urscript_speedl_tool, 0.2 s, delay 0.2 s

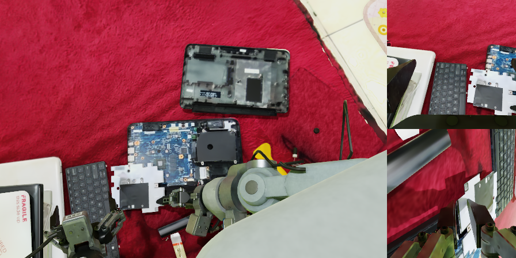R -73 1163 137, -71 70 2, -70 -71 0, 15. L -214 966 120, -22 58 78, 96 -1 28, 101. Camera 1192, 0 97 26, 100 0 0

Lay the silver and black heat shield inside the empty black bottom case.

speedl(in_tool([0.002, 0.107, -0.047, -0.01, 0.00, -0.02]), a=5) # right
rq_move(255) # right
speedl(in_tool([0.000, 0.000, 0.000, 0.00, 0.00, 0.00]), a=5) # left
rq_move(0) # left
